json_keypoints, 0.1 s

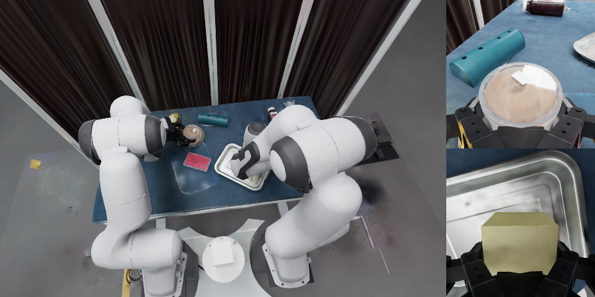R 359 -157 52, 0 0 -100, -74 -67 0, 68. L 579 115 47, 26 -83 -49, -95 -30 0, 77. Camera -118 -2 1110, 49 -3 -87, -10 -100 -2
{"right": {"points": [358.6, -157.5, 171.6, 391.6, -127.7, 51.7, 326.1, -186.9, 51.4]}, "left": {"points": [547.7, 214.4, 105.7, 532.9, 100.3, 46.5, 625.1, 129.1, 46.7]}}

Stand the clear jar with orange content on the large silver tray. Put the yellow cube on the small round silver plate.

{"right": {"points": [359.7, -155.2, 168.2, 376.7, -139.9, 48.0, 341.8, -171.6, 48.3]}, "left": {"points": [550.4, 212.9, 101.3, 554.0, 105.3, 41.2, 608.2, 122.2, 41.0]}}
